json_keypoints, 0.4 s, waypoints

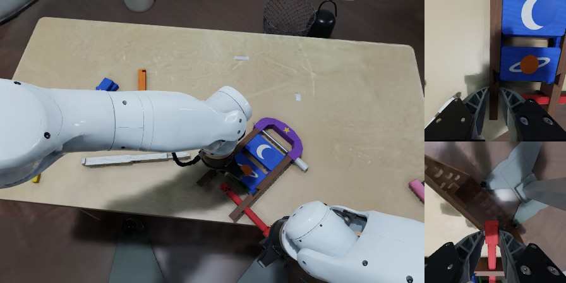R 298 -177 20, 12 16 -98, -80 60 0, 22. L 430 -29 25, -1 0 -100, -57 -82 1, 16. Camera 181 -62 745, 41 7 -91, 17 -99 0
{"right": {"points": [284.1, -196.1, 138.1, 314.9, -189.9, 20.4, 281.5, -164.9, 20.4]}, "left": {"points": [431.0, -28.5, 144.8, 420.2, -43.6, 24.9, 440.5, -14.2, 24.6]}}

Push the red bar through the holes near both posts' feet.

{"right": {"points": [270.5, -216.0, 138.8, 292.5, -203.6, 21.1, 276.6, -191.6, 21.1]}, "left": {"points": [431.2, -28.7, 144.8, 424.6, -37.1, 24.8, 436.0, -20.7, 24.7]}}
